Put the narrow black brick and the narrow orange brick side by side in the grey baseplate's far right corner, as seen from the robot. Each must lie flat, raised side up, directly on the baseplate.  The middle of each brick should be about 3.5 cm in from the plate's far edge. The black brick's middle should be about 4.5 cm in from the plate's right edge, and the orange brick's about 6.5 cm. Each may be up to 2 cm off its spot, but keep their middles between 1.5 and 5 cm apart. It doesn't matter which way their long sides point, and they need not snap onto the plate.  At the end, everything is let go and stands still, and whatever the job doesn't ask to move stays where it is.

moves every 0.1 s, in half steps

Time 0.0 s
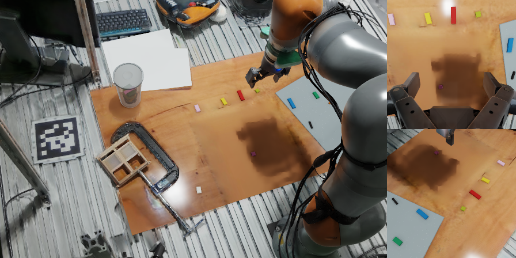C563 R592781436499600500405500470087e621657347

R517516506e503502506
R564556516500502500500e513508521
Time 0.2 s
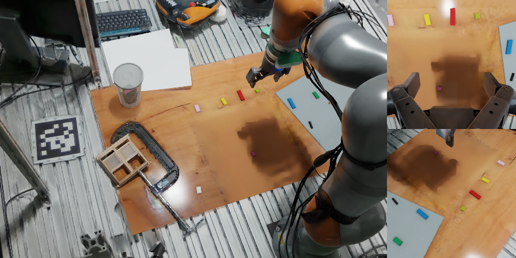C563 R594783438499600502405500469087e622657348

R629610519497506500500e527514541
R685652505496510499500e542522557
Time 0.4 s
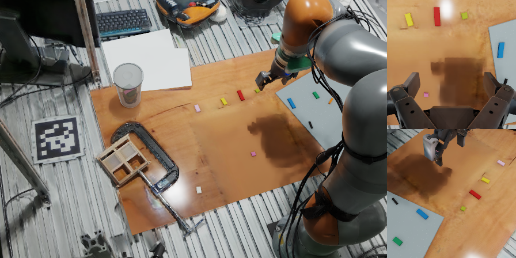C563 R602790441499600502405499469087e624658350

R715670482496512499500e556528560
R718670448494512500500e565530557
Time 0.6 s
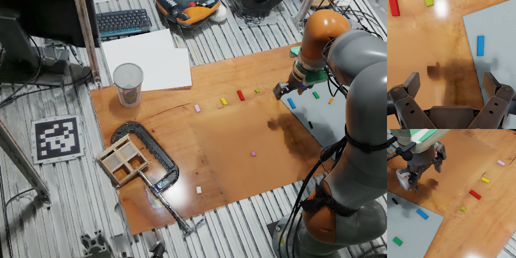C563 R628811440499600503404500472087e630662357

R698652425494514500500e568530549
R655620418494512497500e561526536
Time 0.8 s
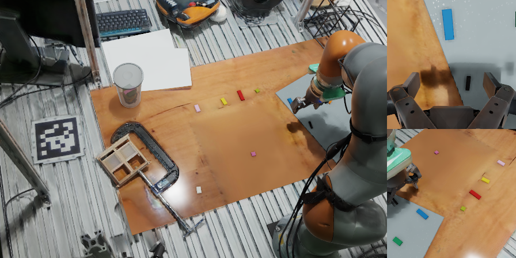C563 R644822436500600502403500474087e635664361

R592574437496508499500e541516521
R536532468e518508510
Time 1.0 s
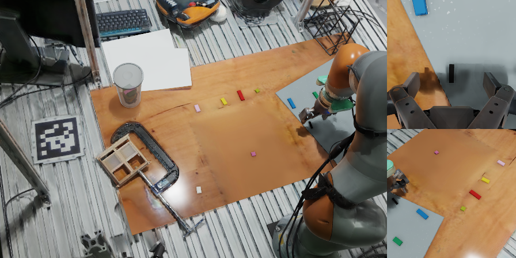C563 R654830429500600501403501477087e640666363

R509508492
hold
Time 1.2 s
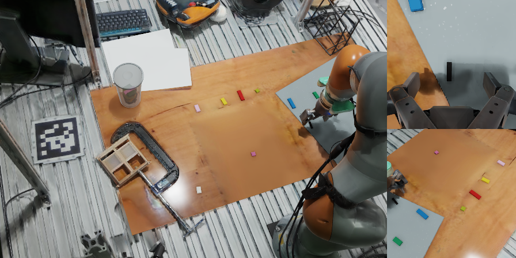C563 R655831428500600500402500478087e640666364

hold
hold
R499504499500500500460
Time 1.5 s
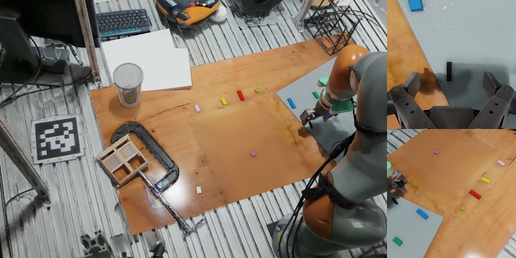C563 R656831428500600500402500478087e640666364

R497506497500500500460
R497508494499500501460
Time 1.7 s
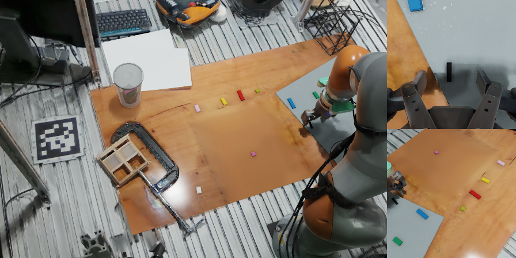C563 R655832428500600500402500478065e641666364

R497506497499500501460
R499506499500500500473
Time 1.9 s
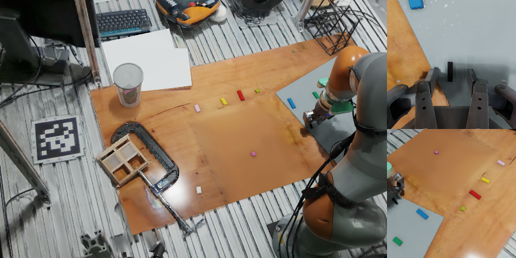C563 R655833427500600500402500478042e641666364

R500504500500500500483
R500506500500500500492
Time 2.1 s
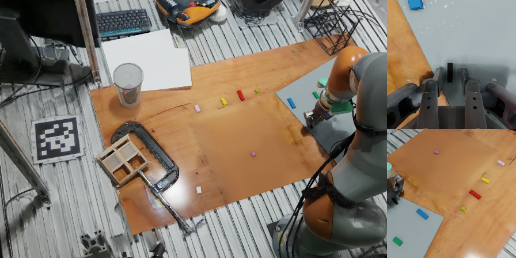C563 R655833427500600500402500478030e641666365

R499504499
R500504500
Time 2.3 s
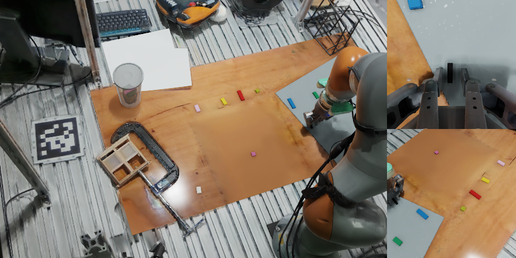C563 R655833427500600500402500478030e641667365

R500504500
R499504499
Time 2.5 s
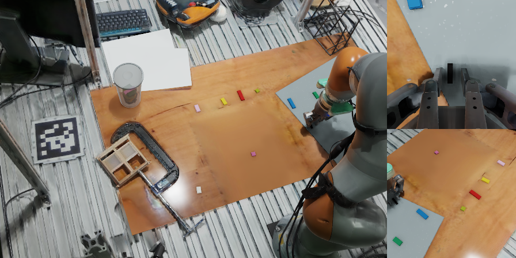C563 R655834427500600500402500478030e641667365

R499504499
R499506499
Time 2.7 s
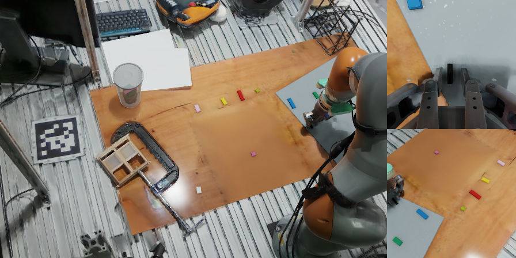C563 R655834427500600500402500478030e641667365

R499506499
R499506499
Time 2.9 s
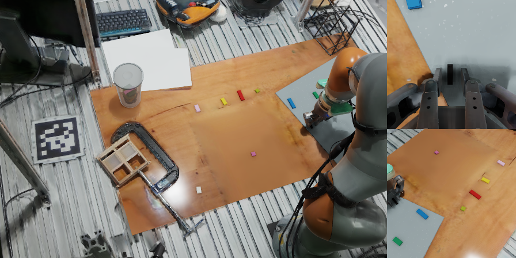C563 R655834427500600500402500478030e641667366

R500504500
hold
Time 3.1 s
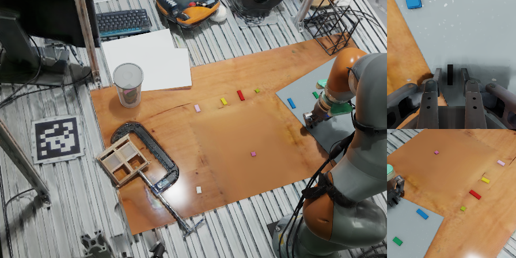C563 R655835427500600500402500478030e641667366

hold
hold
hold
R500502500
hold
R500504500
R500504500
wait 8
R499500499
R499496499
R500496500
R500496500
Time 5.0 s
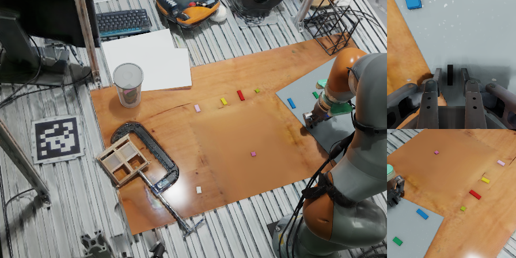C563 R655835427500600500402500478030e641667366

R499496499500500500486
R500498500500500500486
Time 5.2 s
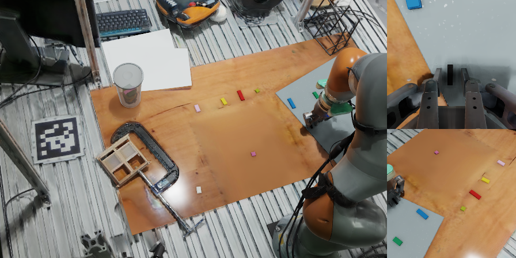C563 R655835428500600500402500478024e641667366

R500498500500500500480
R500498497500500500492
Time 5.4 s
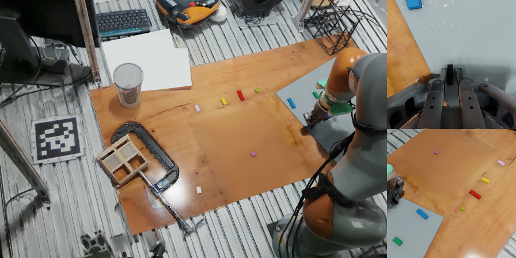C563 R655834427500600500402500478013e641667366

R500498500500500500488
R500500500500500500494
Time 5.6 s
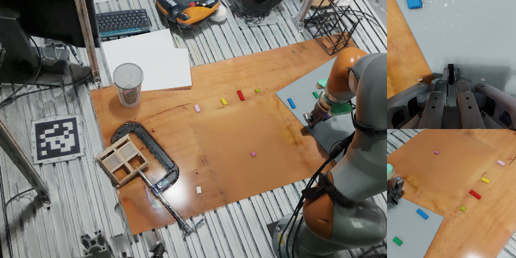C563 R655834427500600500402500478010e641667365

R500500500500500500490
R500500500500500500494
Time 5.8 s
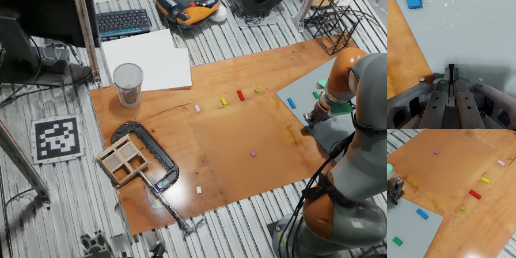C563 R655834427500600500402500478006e641667365

R500492500500500500494
R500484500500500500494
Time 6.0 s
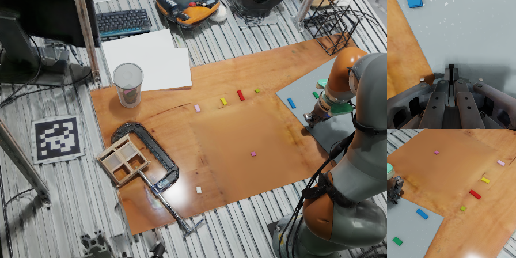C563 R655834427500600500402500478006e641667365

R501466501
R500450503
